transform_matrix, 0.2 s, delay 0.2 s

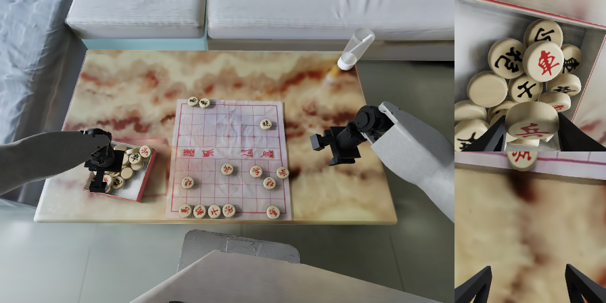R 468 -225 139, -8 13 -99, 97 23 -4, 67. L 334 500 81, -3 29 -96, -13 95 29, 45. Base. Head 8 68. Camera 154 66 822, 37 5 -93, 15 -99 0
right matrix: -0.224 0.972 -0.075 0.468 0.963 0.233 0.133 -0.225 0.147 -0.042 -0.988 0.139; gripper: 0.067
left matrix: -0.991 -0.132 -0.034 0.334 -0.136 0.947 0.290 0.500 -0.006 0.292 -0.957 0.081; gripper: 0.045
base: 0.000 0.000 0.000
head: 0.139 1.192

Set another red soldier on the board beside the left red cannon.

right matrix: -0.225 0.971 -0.076 0.468 0.963 0.233 0.133 -0.225 0.147 -0.043 -0.988 0.139; gripper: 0.068
left matrix: -0.990 -0.136 -0.031 0.335 -0.139 0.946 0.294 0.505 -0.011 0.296 -0.955 0.089; gripper: 0.040
base: 0.000 0.000 -0.001
